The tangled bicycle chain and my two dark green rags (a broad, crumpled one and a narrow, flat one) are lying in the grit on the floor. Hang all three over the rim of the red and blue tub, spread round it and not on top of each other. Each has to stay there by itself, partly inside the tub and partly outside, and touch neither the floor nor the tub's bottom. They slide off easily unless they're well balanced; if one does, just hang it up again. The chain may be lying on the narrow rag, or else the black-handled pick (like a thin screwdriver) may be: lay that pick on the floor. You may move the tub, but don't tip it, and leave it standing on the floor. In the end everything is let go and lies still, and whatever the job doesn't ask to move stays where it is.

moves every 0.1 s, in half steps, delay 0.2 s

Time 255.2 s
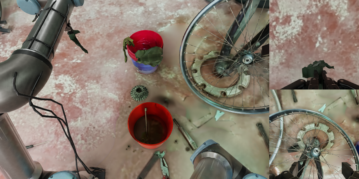C560 R603618344503588548400501505087 L410659433504600507478494597009

L624420556513474489490
L624422556511474489490
L624422556511474489490
L624422556511474489490
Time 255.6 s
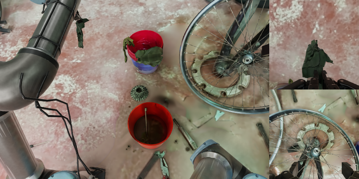C560 R603618344503588548400501505087 L424649439508599514467489594009

L605436545509478489490
L587450534507482491490
L568462525506486494490
L555470520506488496490
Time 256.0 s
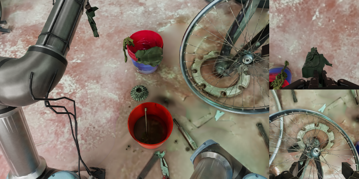C560 R603618344503588548400501505087 L438639446510598520457487589009

L549476517506490496490
L545478517504490498490
L535482514504492498490
L537484512504492498490
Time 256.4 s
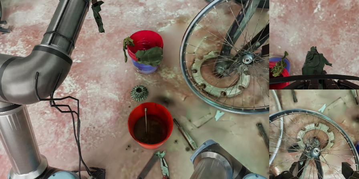C560 R603618344503588548400501505087 L446635448511597523451486586009

L539486509504492498490
L541488509504492496490
L545486509504492496490
L547486509504492496490
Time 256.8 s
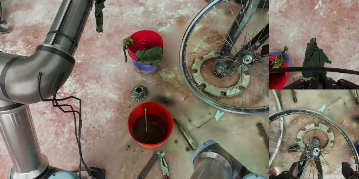C560 R603618344503588548400501505087 L450632450512596525448485584009

L547486509504490496490
L539490507504492498490
L538492505502492498490
L540492503500492498490
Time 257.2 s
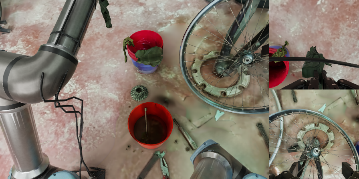C560 R603618344503588548400501505087 L455630451513595527445484582009

L544492501500492498490
L548494501498492498490
L548494499498492498490
L544496499498494498490
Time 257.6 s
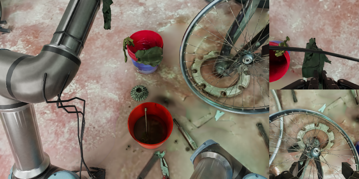C560 R603618344503588548400501505087 L460629451513595528442484580009

L546496497498494498490
L546498497498494498490
L548500495498492498490
L548500495498492498490
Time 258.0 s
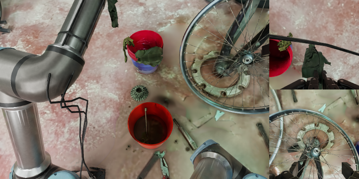C560 R603618344503588548400501505087 L466628451513595528440485578009

L550502493498492498490
L546502493498492500490
L545502491498494500490
L545504491498494500490
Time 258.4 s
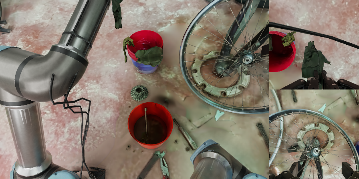C560 R603618344503588548400501505087 L471627450513595528437486576009

L547504489498494498490
L547506489498492498490
L549506489498492498490
L543506489498492498490
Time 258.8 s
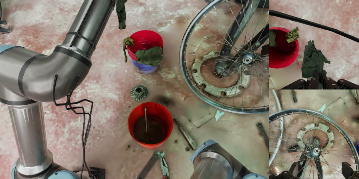C560 R603618344503588548400501505087 L477627449512595528435487575009

L545506489498494498490
L545506489498494498490
L547506489498494498490
L547508487498492498490
